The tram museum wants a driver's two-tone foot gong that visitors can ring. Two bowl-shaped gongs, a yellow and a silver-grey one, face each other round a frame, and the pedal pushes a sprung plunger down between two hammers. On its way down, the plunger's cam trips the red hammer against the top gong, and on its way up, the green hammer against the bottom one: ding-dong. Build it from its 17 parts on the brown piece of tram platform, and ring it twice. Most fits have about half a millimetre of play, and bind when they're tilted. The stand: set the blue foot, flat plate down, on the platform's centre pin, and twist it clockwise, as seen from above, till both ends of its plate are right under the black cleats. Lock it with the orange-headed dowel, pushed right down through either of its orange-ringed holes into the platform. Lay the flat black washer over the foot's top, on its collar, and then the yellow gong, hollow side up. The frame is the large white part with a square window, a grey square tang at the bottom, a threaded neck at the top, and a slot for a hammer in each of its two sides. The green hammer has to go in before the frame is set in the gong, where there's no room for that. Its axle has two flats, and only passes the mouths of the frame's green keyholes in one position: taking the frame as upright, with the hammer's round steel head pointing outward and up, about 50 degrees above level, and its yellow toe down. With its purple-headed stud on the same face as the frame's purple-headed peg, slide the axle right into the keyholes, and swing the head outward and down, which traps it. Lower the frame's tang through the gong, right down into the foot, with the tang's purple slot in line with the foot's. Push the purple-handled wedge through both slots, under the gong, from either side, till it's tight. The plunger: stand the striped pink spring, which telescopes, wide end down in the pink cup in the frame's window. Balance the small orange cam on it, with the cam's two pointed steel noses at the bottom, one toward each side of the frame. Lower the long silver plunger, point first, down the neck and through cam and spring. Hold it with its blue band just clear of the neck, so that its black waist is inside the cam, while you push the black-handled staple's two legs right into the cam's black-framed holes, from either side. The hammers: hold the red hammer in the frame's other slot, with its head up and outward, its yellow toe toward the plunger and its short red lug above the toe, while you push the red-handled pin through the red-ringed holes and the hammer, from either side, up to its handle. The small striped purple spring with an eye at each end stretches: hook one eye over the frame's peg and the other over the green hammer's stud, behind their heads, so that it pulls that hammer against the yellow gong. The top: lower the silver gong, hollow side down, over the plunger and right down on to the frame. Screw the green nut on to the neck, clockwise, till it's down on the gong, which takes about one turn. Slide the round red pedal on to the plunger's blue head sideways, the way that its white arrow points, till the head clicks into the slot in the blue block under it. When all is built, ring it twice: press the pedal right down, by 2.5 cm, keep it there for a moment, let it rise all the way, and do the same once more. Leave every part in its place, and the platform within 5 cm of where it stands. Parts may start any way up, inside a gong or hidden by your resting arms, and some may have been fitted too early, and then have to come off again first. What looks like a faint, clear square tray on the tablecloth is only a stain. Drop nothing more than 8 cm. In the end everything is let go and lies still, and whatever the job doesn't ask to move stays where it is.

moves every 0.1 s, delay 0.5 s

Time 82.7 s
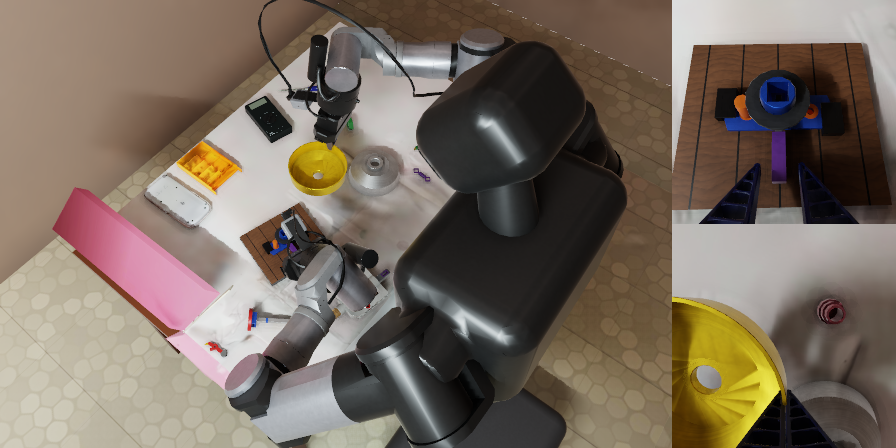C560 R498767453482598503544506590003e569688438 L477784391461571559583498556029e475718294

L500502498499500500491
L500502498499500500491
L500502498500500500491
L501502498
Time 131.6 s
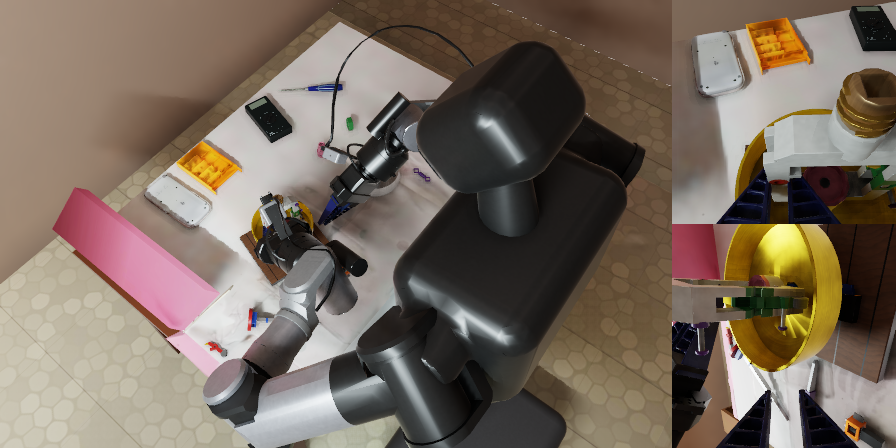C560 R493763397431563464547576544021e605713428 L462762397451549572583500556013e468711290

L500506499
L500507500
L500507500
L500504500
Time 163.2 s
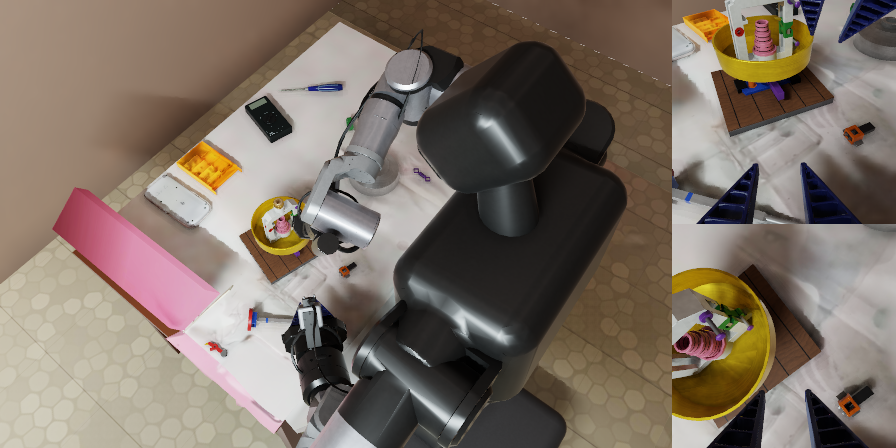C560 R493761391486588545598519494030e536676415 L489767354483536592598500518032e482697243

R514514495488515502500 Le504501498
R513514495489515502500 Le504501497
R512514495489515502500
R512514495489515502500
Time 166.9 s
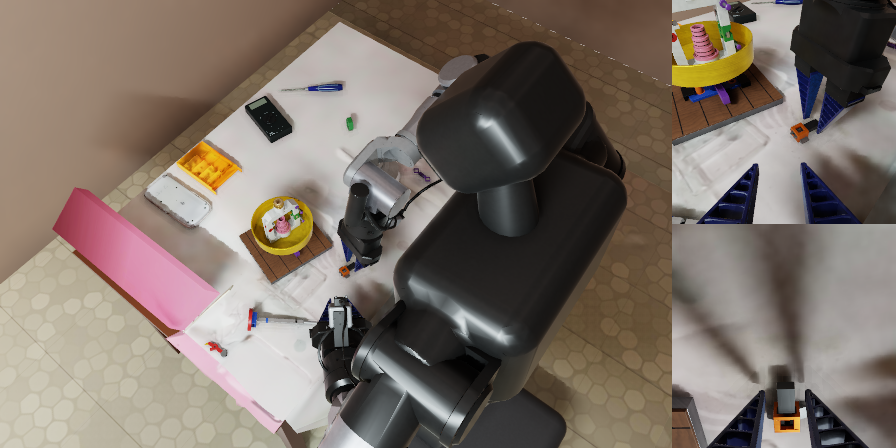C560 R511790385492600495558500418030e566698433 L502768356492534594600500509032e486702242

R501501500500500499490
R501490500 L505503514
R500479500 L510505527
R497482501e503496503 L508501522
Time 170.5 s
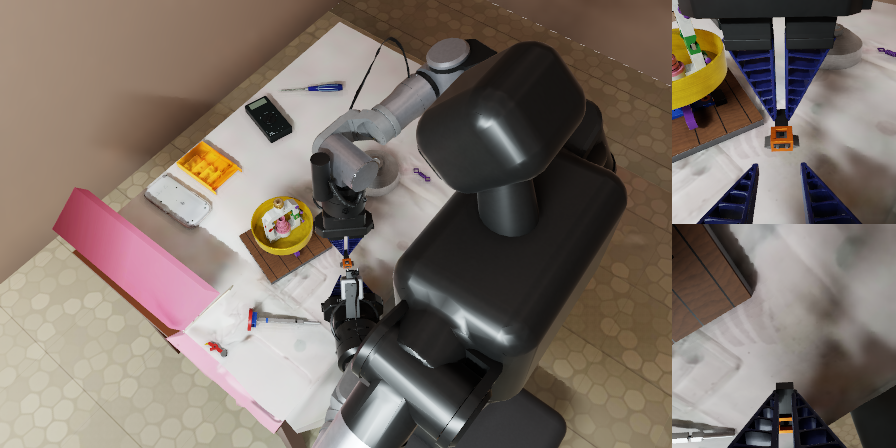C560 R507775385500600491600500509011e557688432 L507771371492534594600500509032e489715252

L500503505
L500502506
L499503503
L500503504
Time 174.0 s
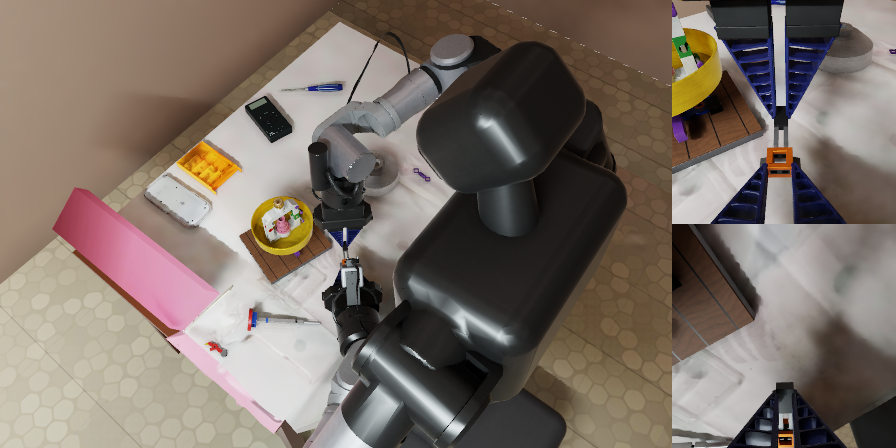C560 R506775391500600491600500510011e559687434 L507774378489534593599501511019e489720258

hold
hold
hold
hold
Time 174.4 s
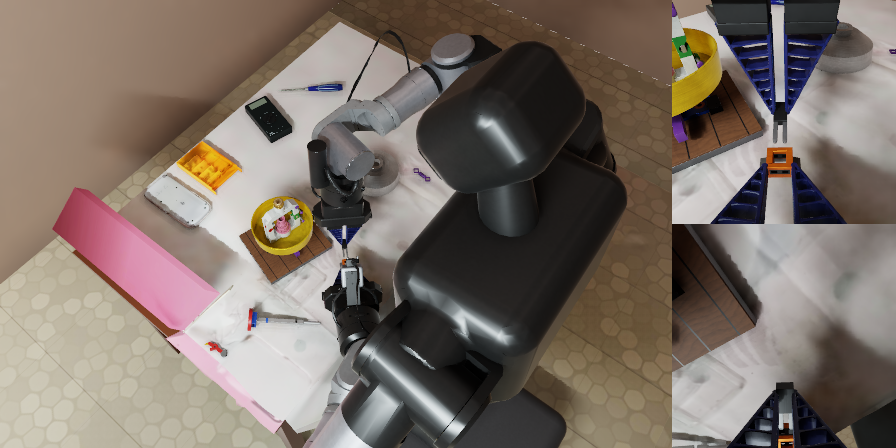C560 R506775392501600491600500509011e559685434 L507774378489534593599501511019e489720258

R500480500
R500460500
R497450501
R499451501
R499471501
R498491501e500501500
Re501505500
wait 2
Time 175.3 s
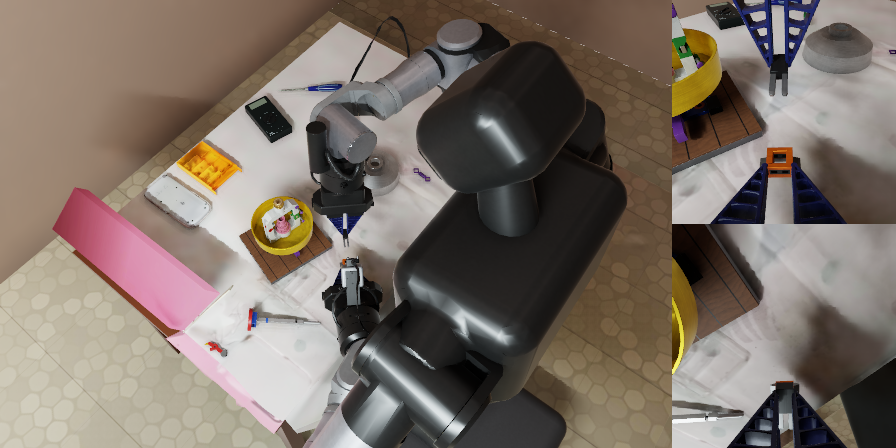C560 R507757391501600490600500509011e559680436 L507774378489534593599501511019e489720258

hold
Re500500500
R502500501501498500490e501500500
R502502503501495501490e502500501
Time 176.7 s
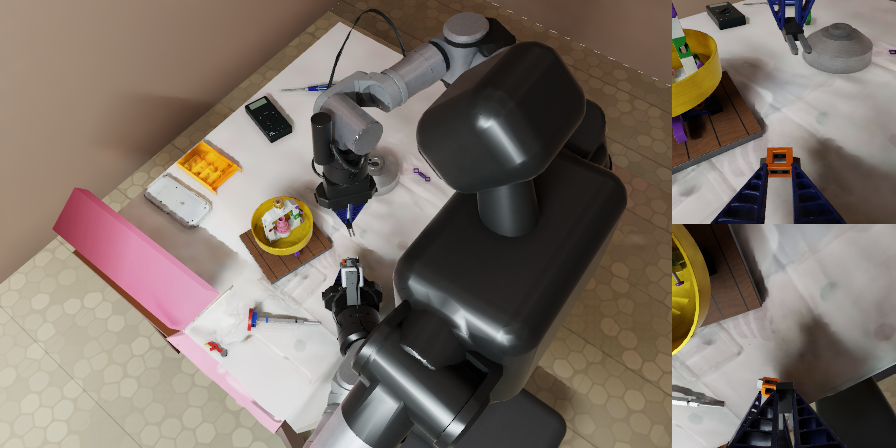C560 R508757396499600495594503534011e562678437 L507774378489534593599501511019e489720258

R512509511503478501490e508500504
R513509511503477500490e509501504
R513509512503476500490e509501504
R513509512503475500491e510500504
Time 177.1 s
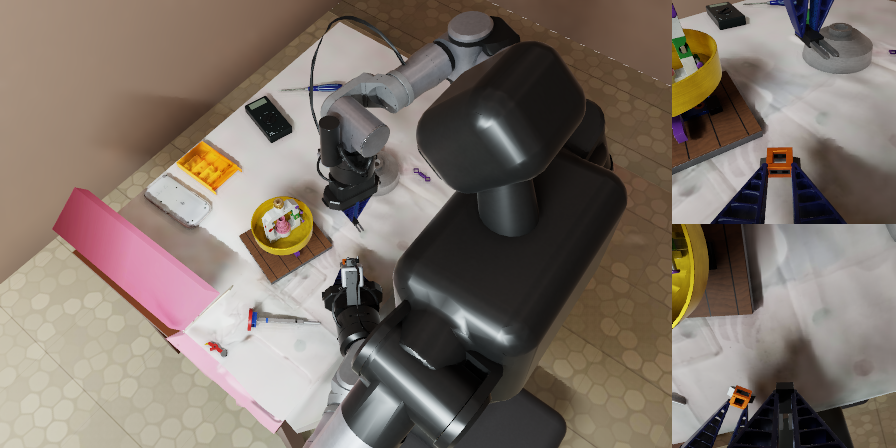C560 R512760400497600498581504559011e564679439 L507774378489534593599501511019e489720258

R514509511503474499491e510500504
R514509510502474499490e510501503
R514509511502474499491e511500504
R515509511502474499491e511500504
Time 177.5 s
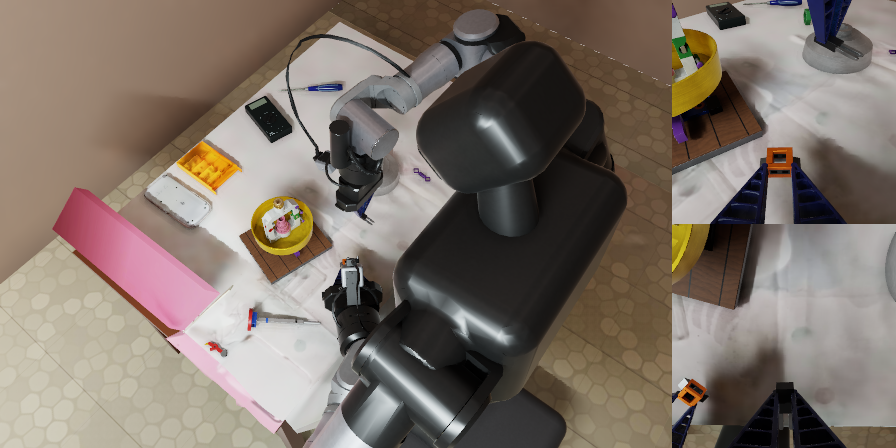C560 R516764405496600501555501584011e568679440 L507774378489534593599501511019e489720258

R515508509502474498490e510500503
R515508509502473498490e509500503
R515507508502473498491e510500503
R516507507502474497490e510500503
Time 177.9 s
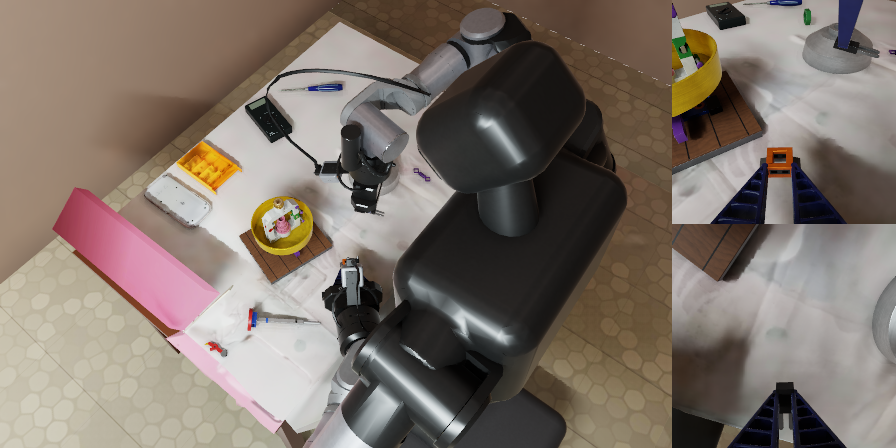C560 R522767410495600504512497599011e572679442 L507774378489534593599501511019e489720258

R515507507502474497490e509500502
R515506507502475497490e510499502
R515506505501476497491e510499502
R514506505501476497491e510499502
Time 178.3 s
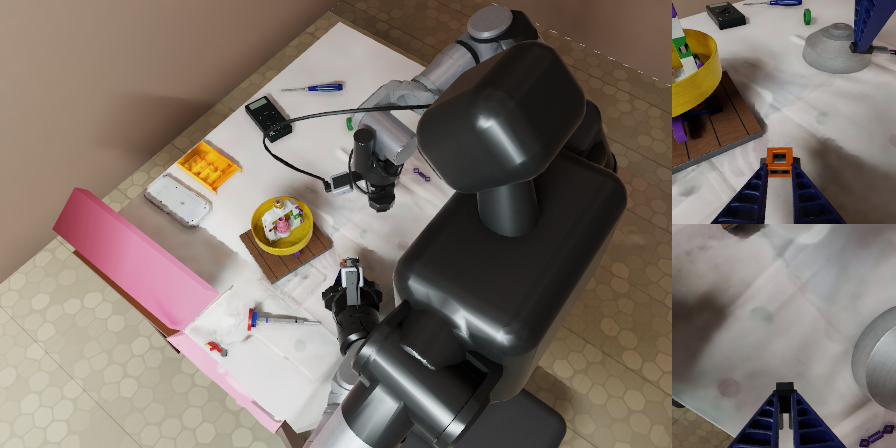C560 R527770414496600505476494597011e576679443 L507774378489534593599501511019e489720258

R514506505501477497490e510499502
R513505503501478497491e509499502
R513504503500479497490e508499502
R513504502500481497491e509499501
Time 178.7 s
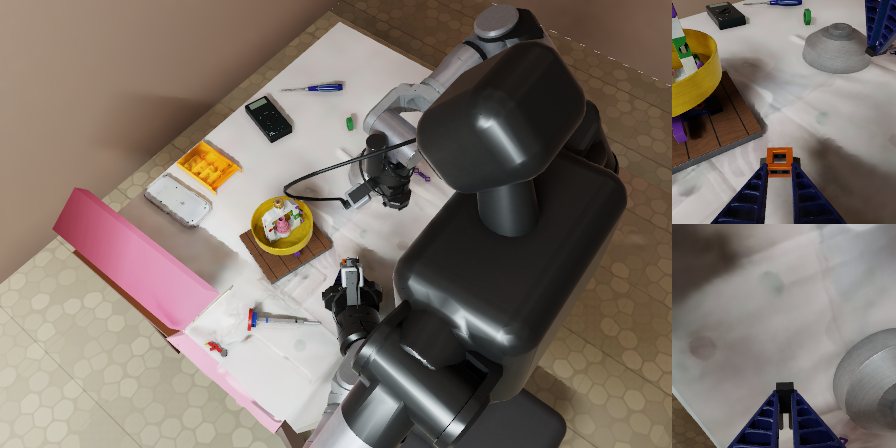C560 R532772416498600507441493580011e580679444 L507774378489534593599501511019e489720258

R512504502501482497490e507499501
R511503501500483497491e506499501
R510503502500485497490e507499501
R509503502500487498490e506499501
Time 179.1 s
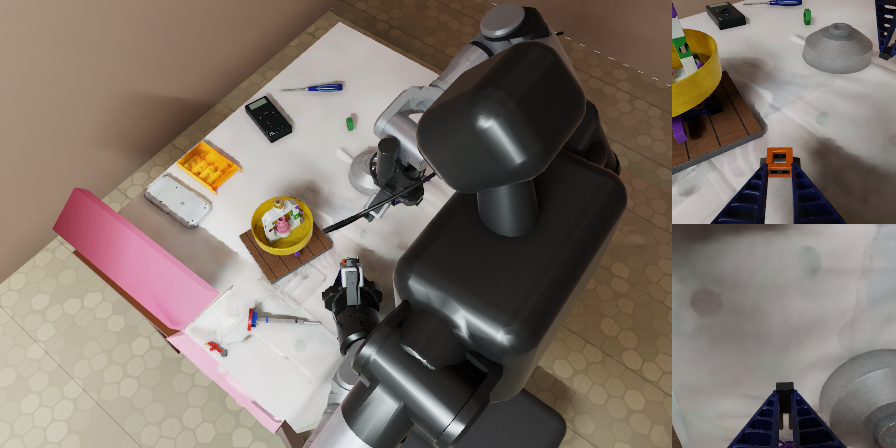C560 R537774418500600508415496553011e584678444 L507774378489534593599501511019e489720258

R508502501500488498490e505499501
R507502500500490498490e504500500
R506502500500493498490e503500500
R506502501500495499490e502499500
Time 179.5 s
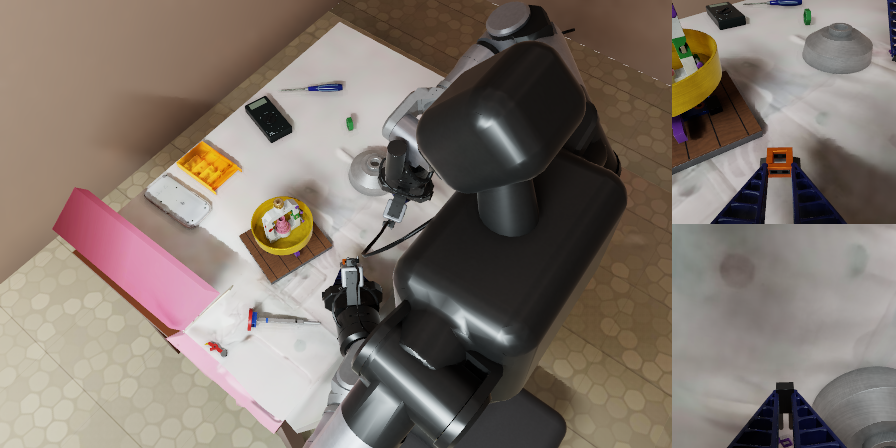C560 R541775419501600508405498532011e586678445 L507774378489534593599501511019e489720258

R504501501500497499490e502499500
R502500500e500500500
hold
hold
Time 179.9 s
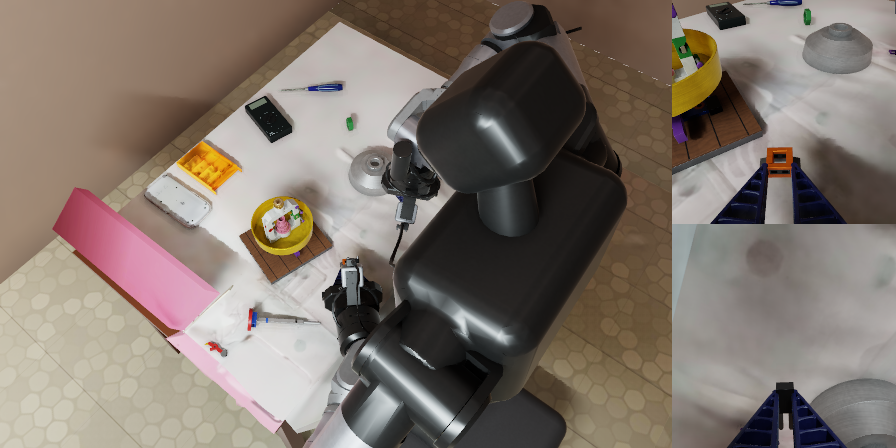C560 R543776419502600508402501518011e588678445 L507774378489534593599501511019e489720258

hold
hold
L492488503500495500490
L483476506500489500490
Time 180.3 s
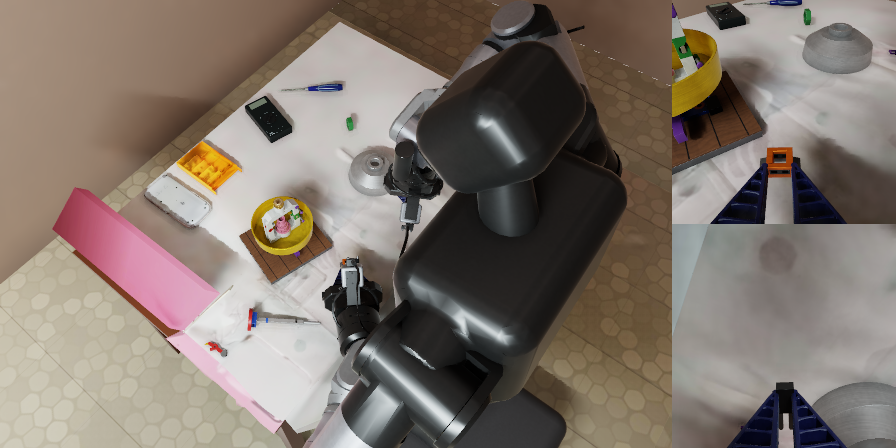C560 R544776419503600508401501516011e588678445 L507774378489534593599501511019e489720258

L485473508501490499490
L493485505501495499490
L498495502
hold
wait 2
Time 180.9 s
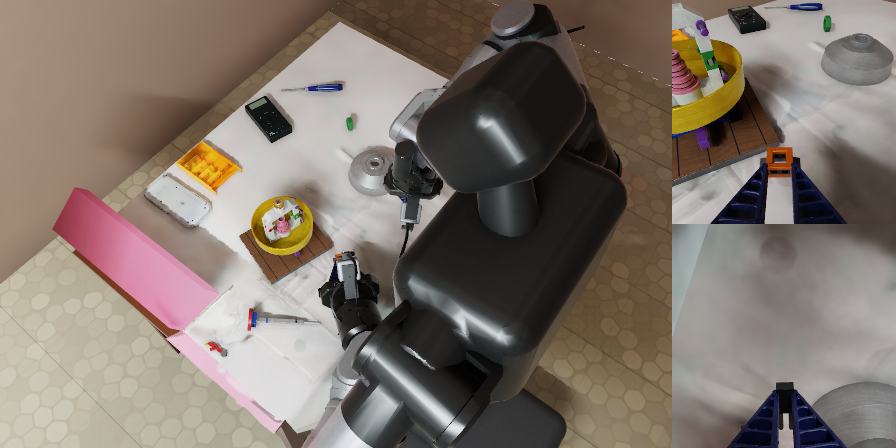C560 R544776419503600508401502516011e588678445 L502767380479534592597500522019e489720259

R491504488 L490493504499497500490
R482508477 L480486509500495500490
R481508477 L479482512501495501490
R483510480 L478486512500493501490
R482513478 L476485514501491500490
R484512480 L479487512501492500490
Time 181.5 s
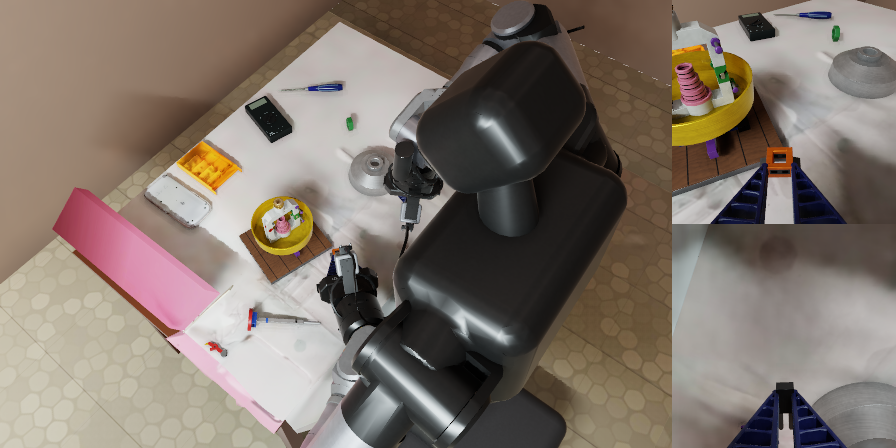C560 R541777416503600508401502516011e584680444 L499765381475535590597500526019e488721261

R491516489 L478493512501491500490
R496519496 L477498512500490500490
R500519496 L479500511500491501490
R500514497 L484500508500494501490e508509510
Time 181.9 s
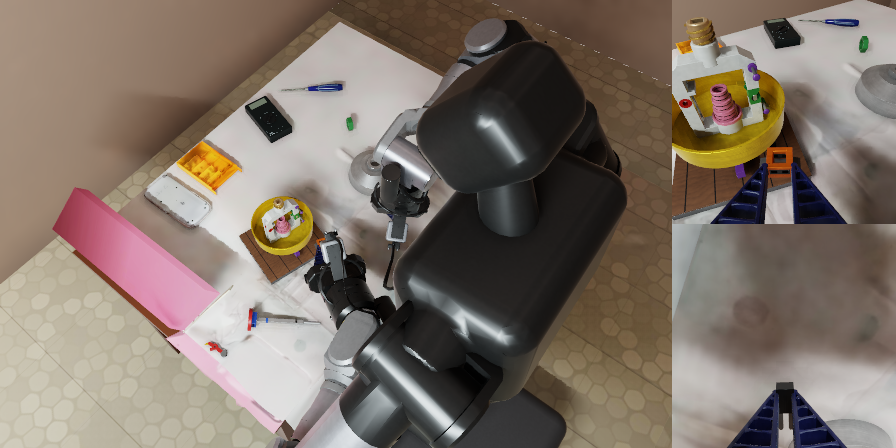C560 R534781407503600508401502516011e576686441 L491759385467535588594500535019e487722266

R501507498 L487501506500494500490e508507508
R501503499 L488503504500494500490
L490502504500496500490
L491501503500496500490
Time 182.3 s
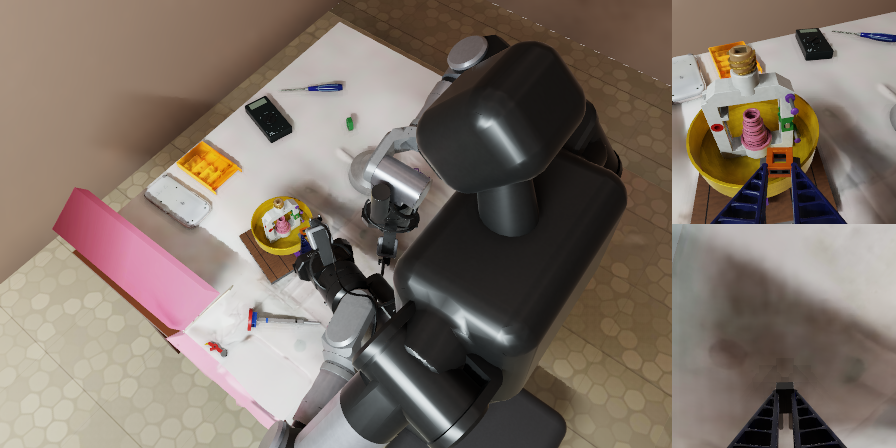C560 R531787404503600509401501515011e570691438 L483758390456534583588500547019e488725272

L492501503500496500490
L493501503
L492500503500497500490
L493501503500497500490
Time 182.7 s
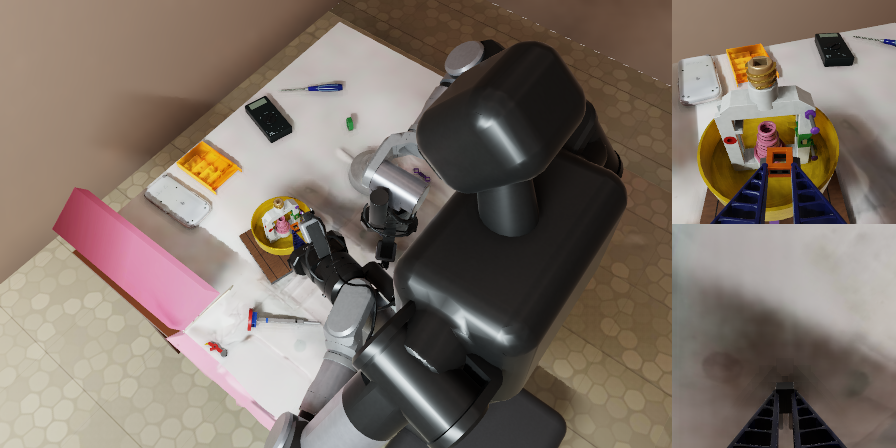C560 R531789404503600509401502516011e570693437 L479758392450534580585500553019e491728276

L495501502
L496501500
L498500500
hold
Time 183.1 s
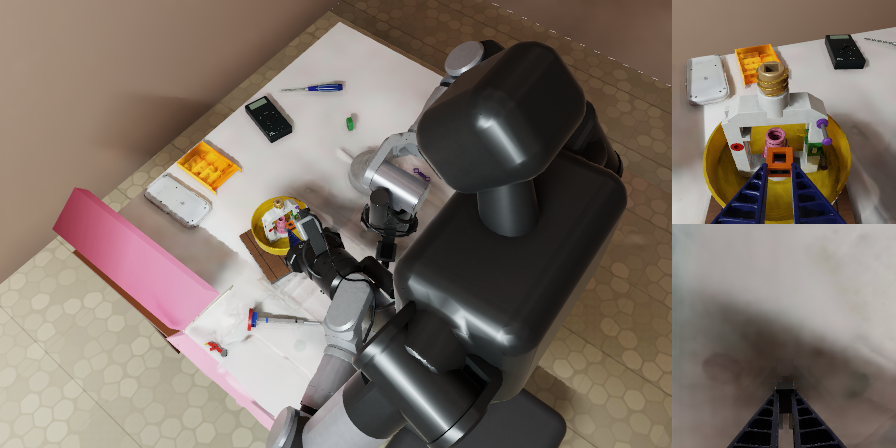C560 R531789404503600508401502516011e570693437 L476758394447534577582500557019e491729278

hold
hold
hold
hold
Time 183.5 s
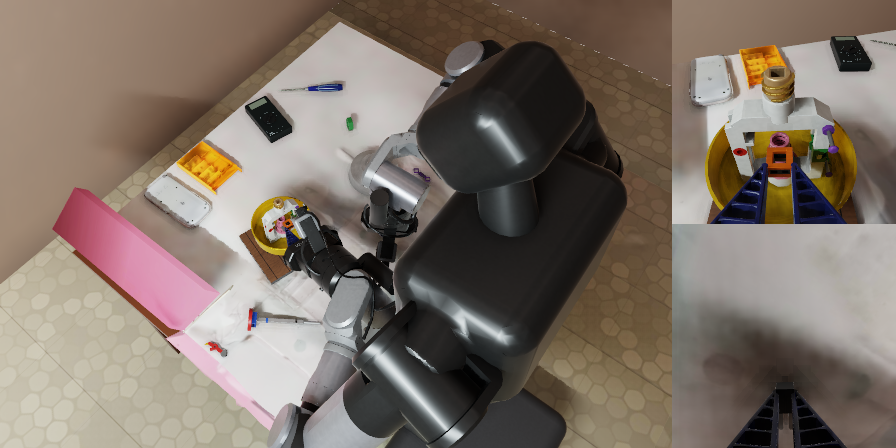C560 R531789403503600508401502516011e570693437 L475758394446534577582500558019e492729280

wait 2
R500501500501500501490 L498500502500498500490
L497500504
R502502499 L498499506500498500490
R501502500 L497499505499497500490
R501502500 L497499505
R500502500 L497499505
L497500505
L497500505
L497500505
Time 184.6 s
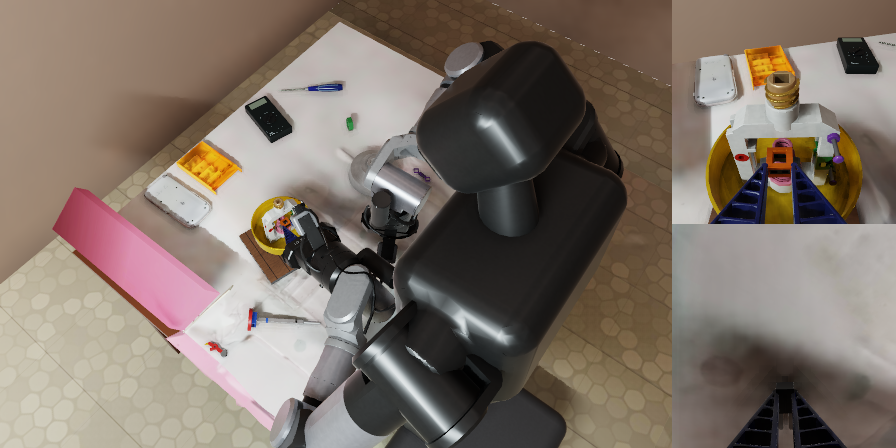C560 R531790403502600509401501515011e570694437 L474758396443535574579500561019e492730282

L498500505
L498499505
L497499505
L498501504
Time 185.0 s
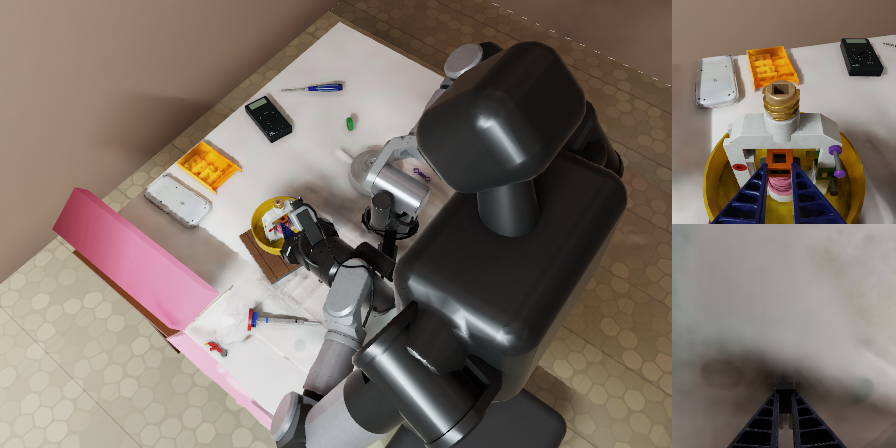C560 R531791403502600509401501515011e570694436 L472758398442535574579500562019e492730285

L500503502
L501502500
L502501500
L502501500
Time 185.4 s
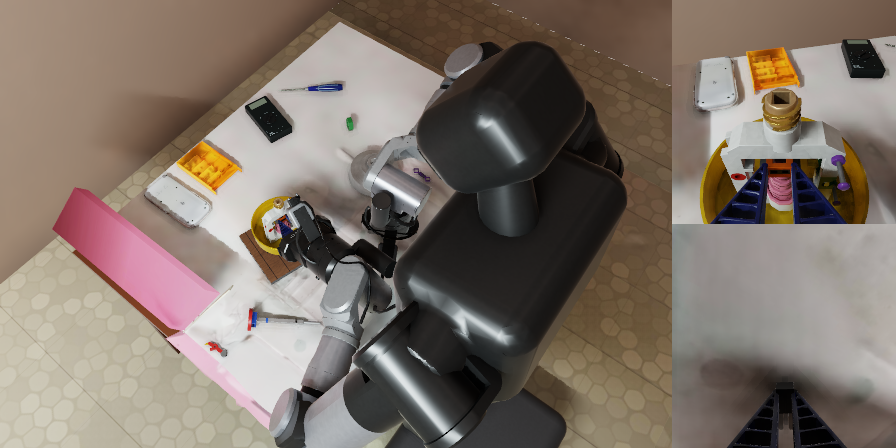C560 R531791403502600509401501516011e570694436 L471758400442535574579500562019e492730286

L502501500
L502501500
L502501500
hold
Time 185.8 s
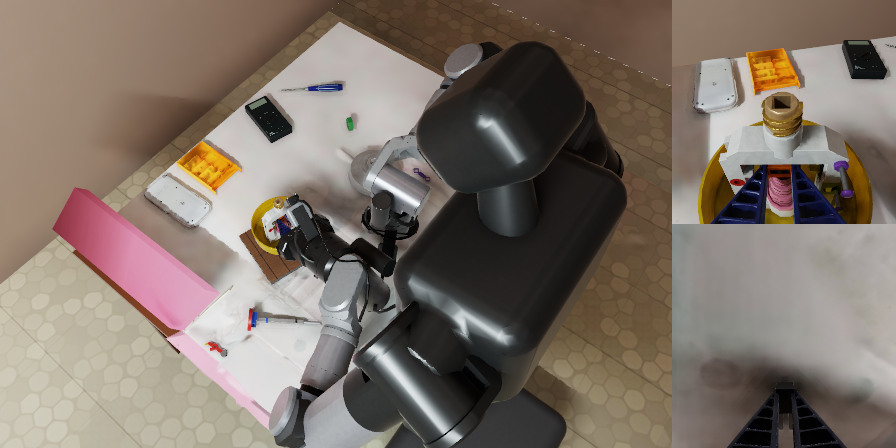C560 R531791403502600509401501516011e570694436 L471759400442535574579500561019e492730286

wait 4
L501500501
hold
hold
R500500500500500501514 L499500500500500500514
R500500500500500501514 L499500500500500500508
R501500500500500500511 L499500500500500500505
hold
hold
hold
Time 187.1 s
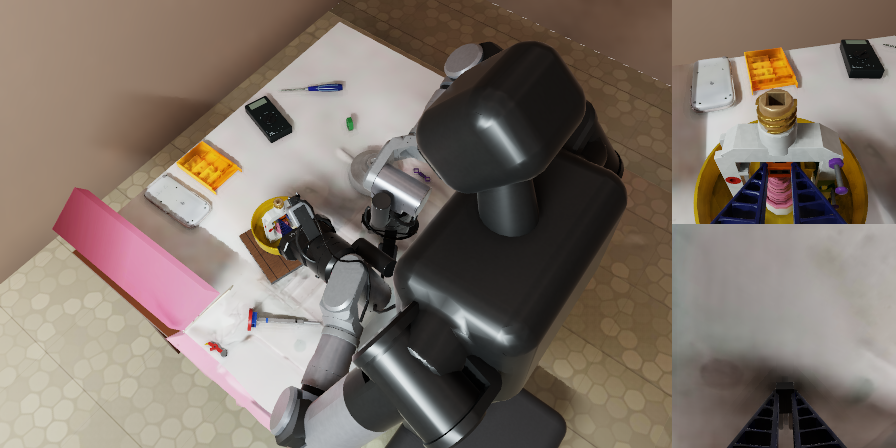C560 R531791404501600509401500515013e570694436 L471759400443535574579500561020e492730286

hold
R501486500499501499500 L507498489
R501472500 L514497478
R495468501495507500537 L512498471498494495500
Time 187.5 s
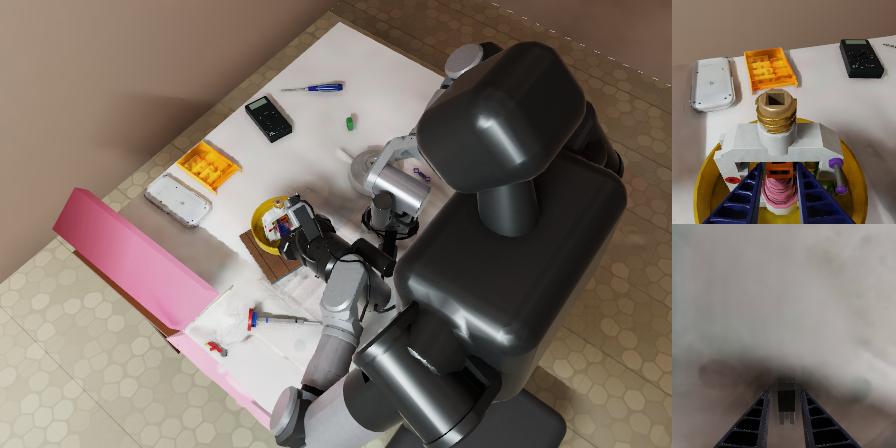C560 R531791403501600509401500515024e570693437 L471759400443535574579500561027e492731285

R497472499490512499537 L504496469496488492500
R494474500489514499524 L499492470497486491500
R493475499489515499506 L496492470497486491500
R488477498489515499500 L495496469497486491500
R485478496489514499500 L495499469497485491500
R482479495489515499500 L495507470496485491500e524508501
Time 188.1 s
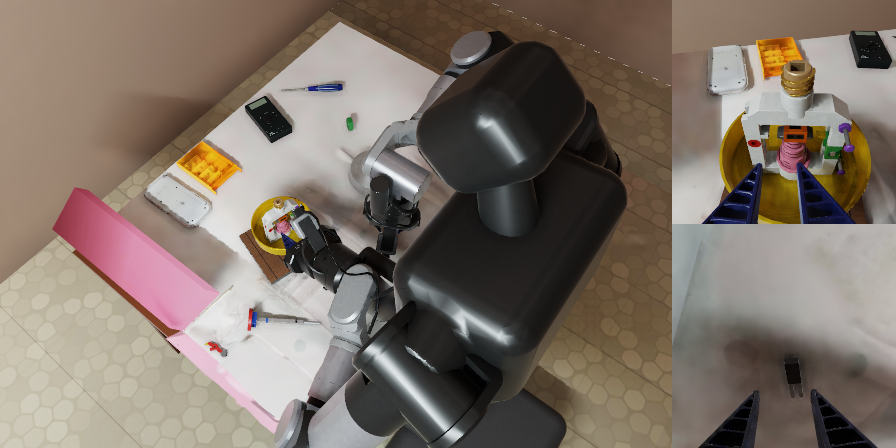C560 R533780403505600500403505525056e573688440 L474758389438541567573498568027e495731281

R482480494489515499500 L495511473496486491500e526508501
R481481494489515499500 L495518472496485491500
R481482493489515498500 L495520475496485492500
R481484492489515498500 L496524476495485491500
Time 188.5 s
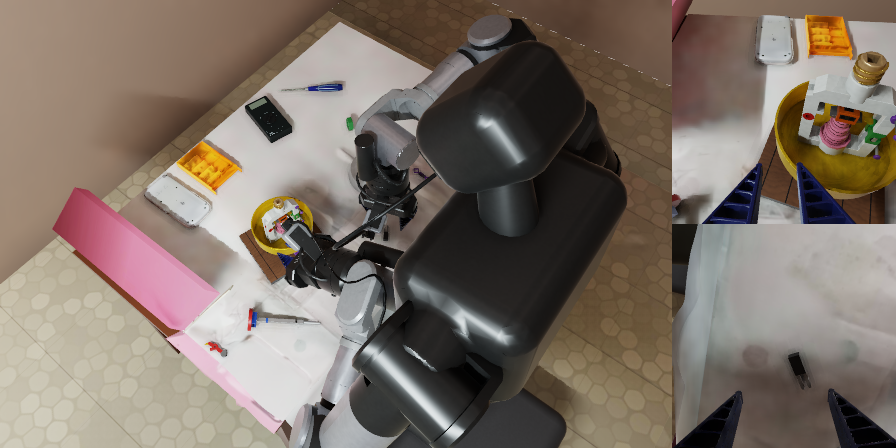C560 R530771400507598482411515544061e577683442 L471757376431552550556494583027e502734281

R481484491489514498500 L496525477496485491500
R481484491488514498500 L496525478496485491500e519504507
R480484491488515498500 L497525478495485491500e517503509
R481485491489515498500 L497526477495485491500
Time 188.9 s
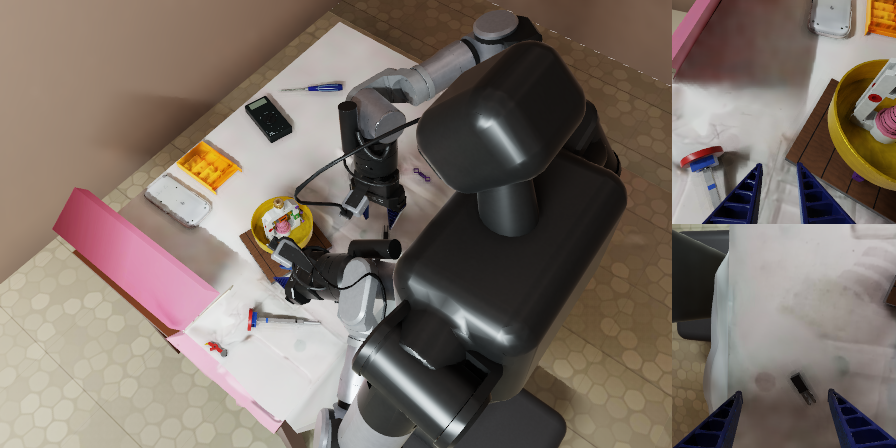C560 R523763397504593464423526559061e577682442 L469763365430563532536493593027e510736283

R481485491489515498500 L496526477496485491500
R482485491488515498500 L498515486497491495500
R481484491488515498500 L500504495
R489491495493508499500
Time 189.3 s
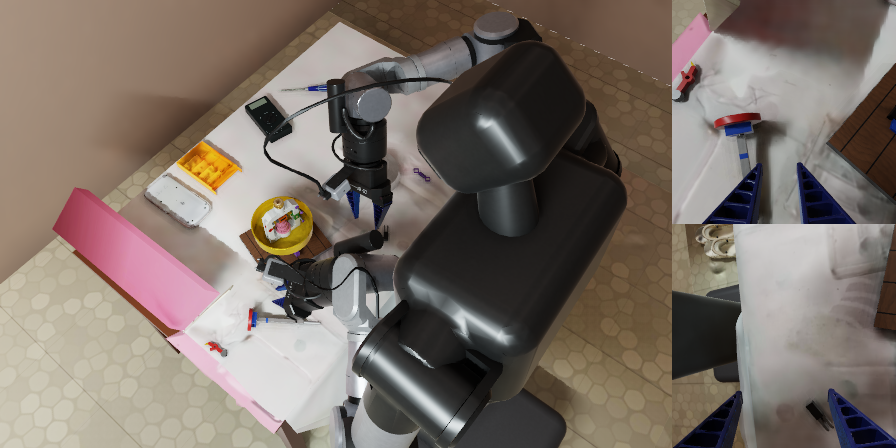C560 R516756393498585448438540568061e577683442 L467773356434574513515496599027e515738286

R490492495494507500500
R488490493493509499500
R488489494493509499500 Le494499497
R493493497496505500500 Le493499497
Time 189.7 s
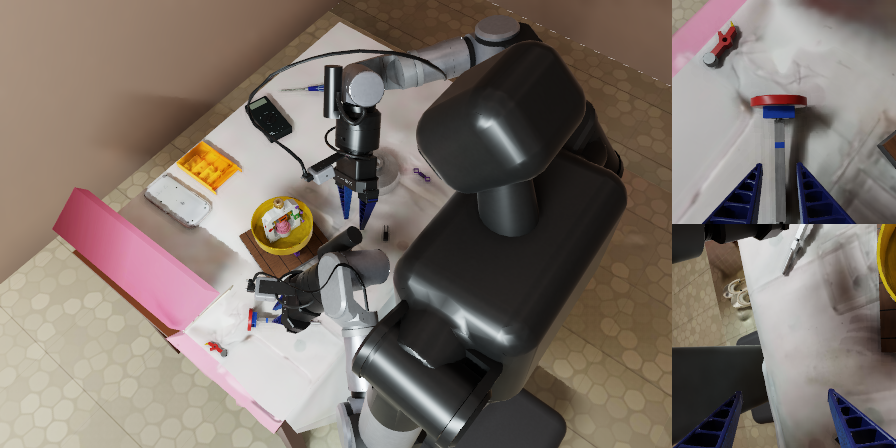C560 R509750389488576436456554572061e577684442 L466780350439579501501499600027e518738288

R495495498497504500500
R494494497496505499500
R494495498496504499500
R494495498497504500500
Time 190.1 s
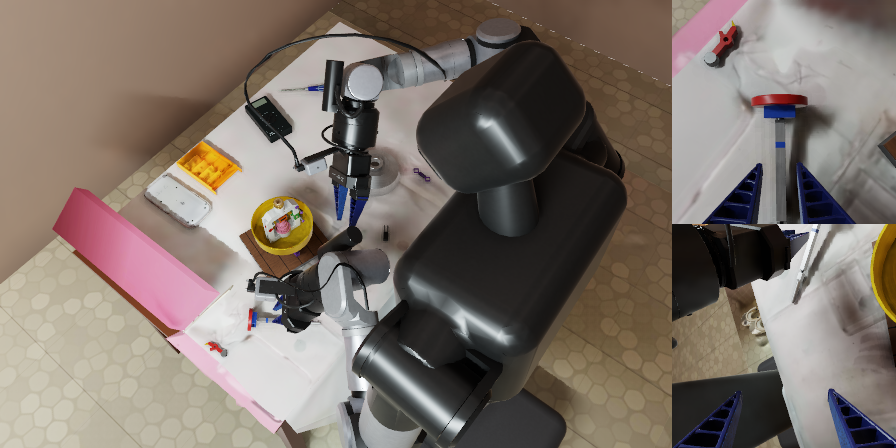C560 R505746386481570431464561571061e578686442 L467780350439579501501499600027e517738288

R494495497497504500500
R495495497497503500500
R495495498497504500500
R496496499498503500500
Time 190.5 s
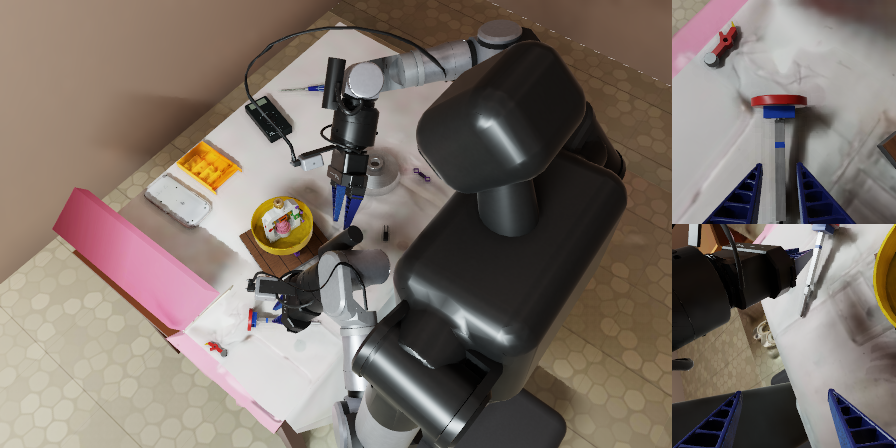C560 R503745385478567429469565570061e578686442 L466780350439579501501499600027e516738288

R499498500
hold
hold
hold
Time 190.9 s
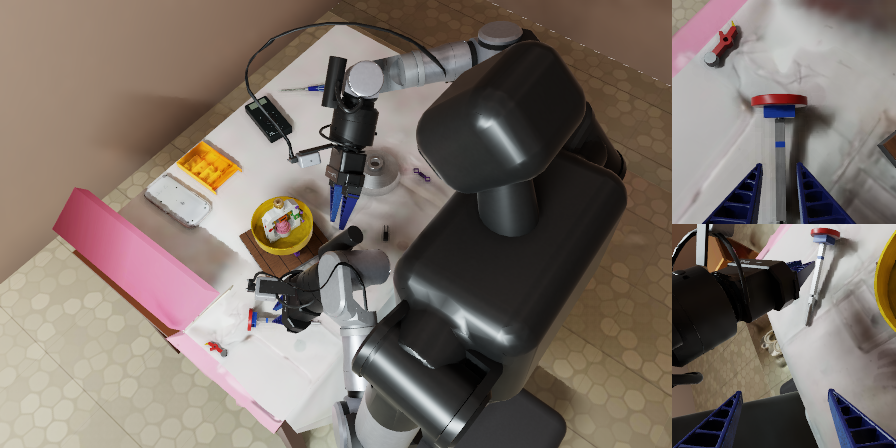C560 R501743384475564427473568569061e579687442 L466780350439579501501500600027e516738288

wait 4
L496508500501501500500
L493516500
L492518496
L493515498500499501500
L495511498
L497509498e492498495
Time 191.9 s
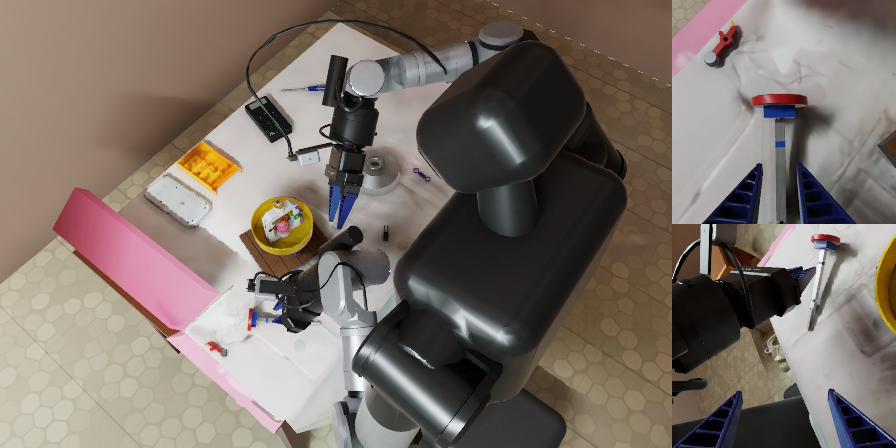C560 R500743384474563427474568568061e579687442 L466781351439579503503498600027e516738288

L498505498e492499496
hold
L500500500500501500474
L500500500500501500474
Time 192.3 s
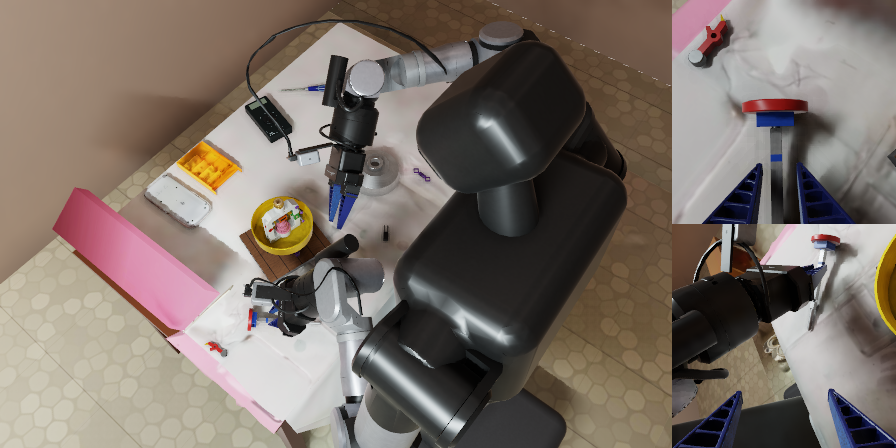C560 R500743384474563427474568568061e579687442 L463787351438578503502498600027e515738286

L500500501500500500487
L500500501500500500492
L500500500500500500493
L500500500500500500492
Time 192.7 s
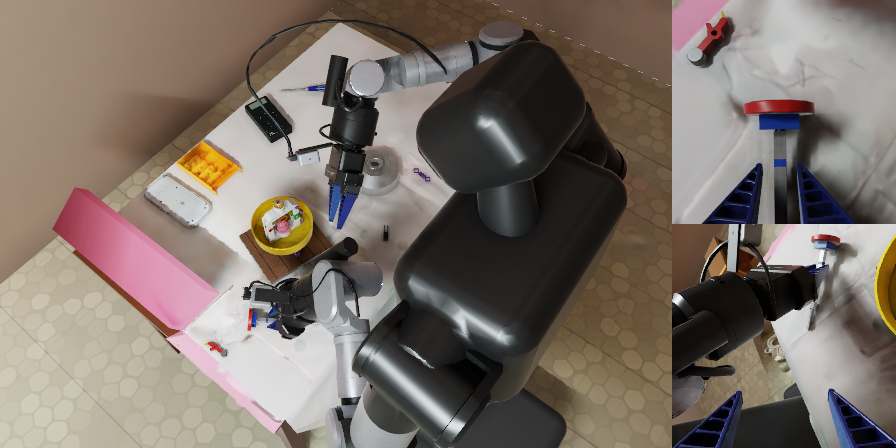C560 R500743384474563427474568568061e579687442 L463788350438578503502498600013e513737285

L500486500500501500493
L500472500501502500493
L500470505503509503493
L502476506503516505493
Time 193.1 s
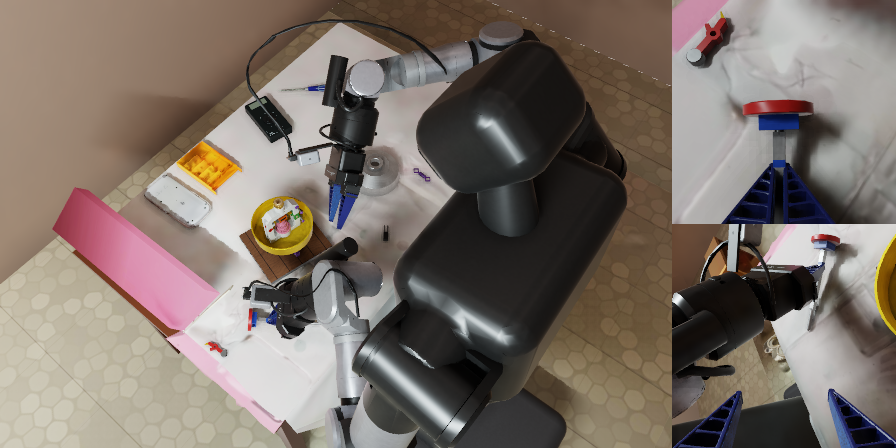C560 R500743384474563427474568568061e579687442 L463788350438578503502498600008e513737285

L506484505502518505493
L505486505502518505493
L506488505502518505493
L505489505503517505493e500492472
L506490506503518504493e500490472
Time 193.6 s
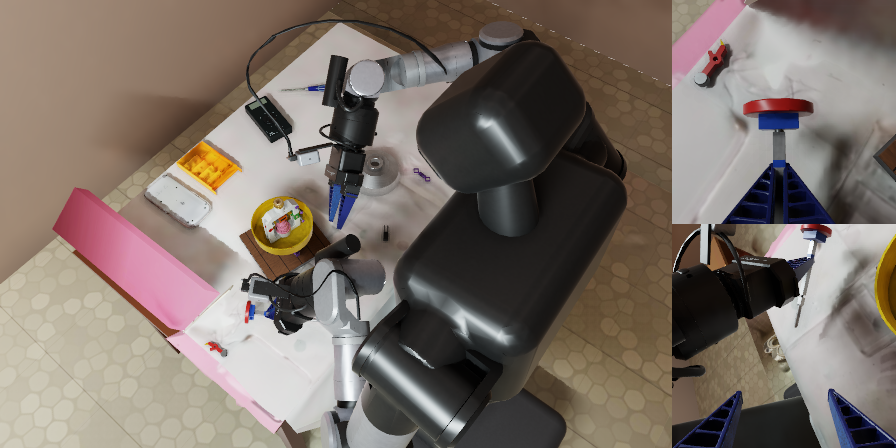C560 R500743384474563427474568568061e579687442 L463777351436576512515497599008e510736281

L505491504502517504493
L504490504502517506493
L507490505503517506493
L510491504504517505493
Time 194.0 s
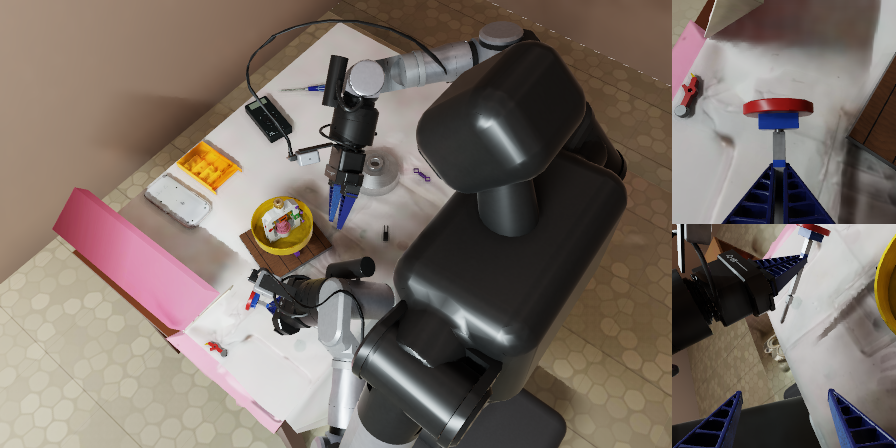C560 R500743384474563427474568568061e579687442 L465772354437570532541496591008e506732269

L511491504504517505493
L513491504505516506493
L515490504506516507493
R495503492 L521492503507515507493
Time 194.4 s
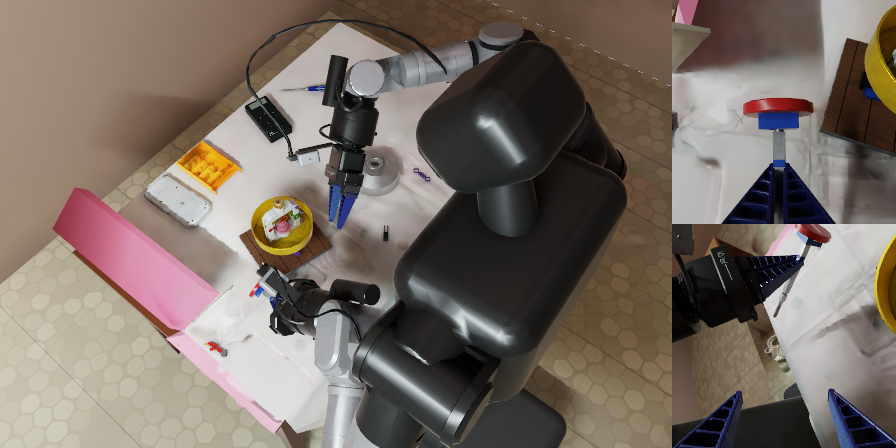C560 R500743384474563427474568568061e579687442 L468768356442564550563496577008e503726257

R490505484 L524493503508514507493
R490506480500498501500 L526497501509511506493
R491506483 L523498500508507505493
R492506487 L519500499506505503493
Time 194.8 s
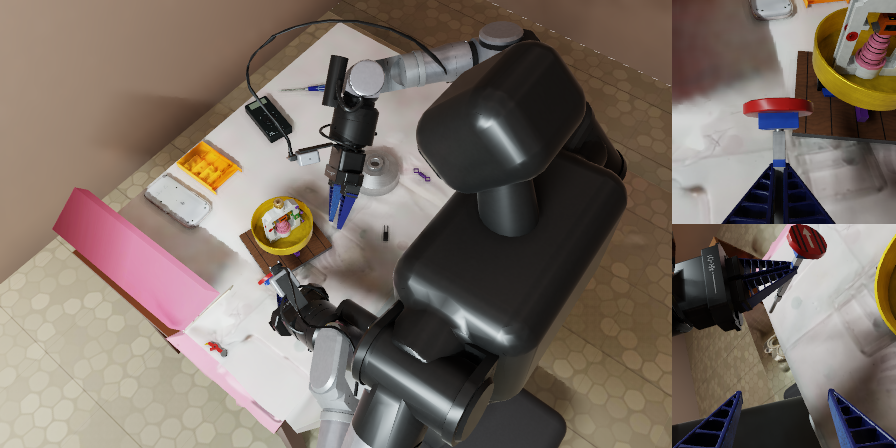C560 R500743384474563427474568568061e578688441 L474763359452552571582498557008e501716246

R495504492 L511500499504503502493
R496503493 L508501499503502502493e524500496
R495503492 L509498500504503502493
R496503492 L508500499503502502493
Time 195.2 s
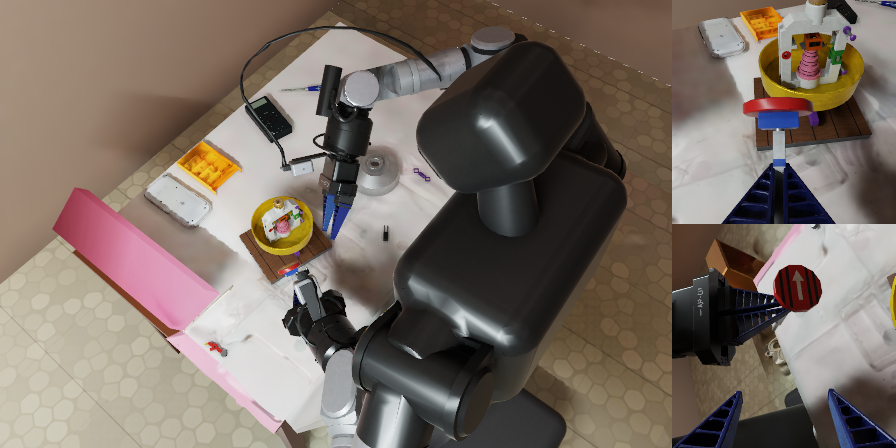C560 R496745378474563427473568568061e575689440 L483761360459539583590499545008e507713240

R497503495 L505500499503501502493
R497503495 L505500499503501501493
R497503495 L504501498502501501493
R497503495500499500500 L504500499501501502493
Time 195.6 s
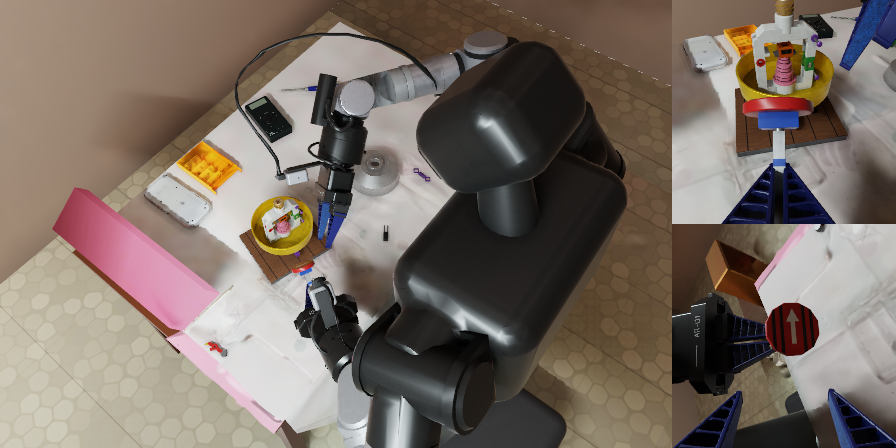C560 R494746374474563427473568568061e572690439 L488760361463532587592499540008e516713237

R497503496 L504500499501501502493
R498502497 L503500499
L500502498
hold
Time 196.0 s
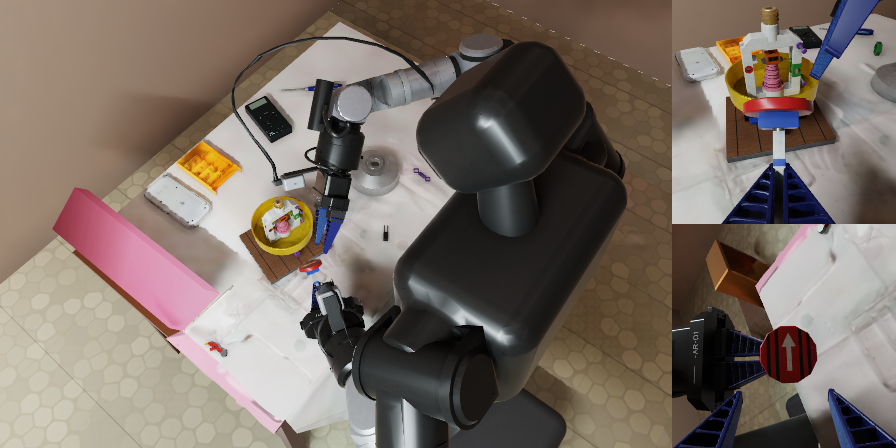C560 R493747372474563427473568568061e571691438 L491759361464527589593499537008e525713237

hold
hold
hold
hold
